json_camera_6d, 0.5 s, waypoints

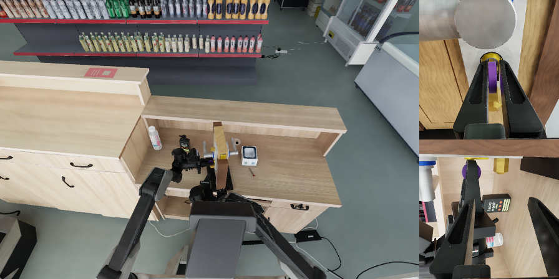R -2 198 950, 21 -55 80, 9 83 55, 47. L 10 119 1003, 99 -9 8, 12 77 -63, 9. Camera 1013, 0 -65 -76
{"right": {"position": [-0.002, 0.198, 0.950], "rotation": [0.973, 0.042, -0.227, 0.092, 0.831, 0.549], "gripper": 0.047}, "left": {"position": [0.010, 0.119, 1.003], "rotation": [0.008, -0.632, -0.775, 0.120, 0.770, -0.627], "gripper": 0.009}}

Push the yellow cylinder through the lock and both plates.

{"right": {"position": [-0.002, 0.198, 0.950], "rotation": [0.973, 0.041, -0.228, 0.093, 0.831, 0.548], "gripper": 0.047}, "left": {"position": [0.013, 0.118, 1.003], "rotation": [0.004, -0.631, -0.776, 0.121, 0.770, -0.626], "gripper": 0.009}}
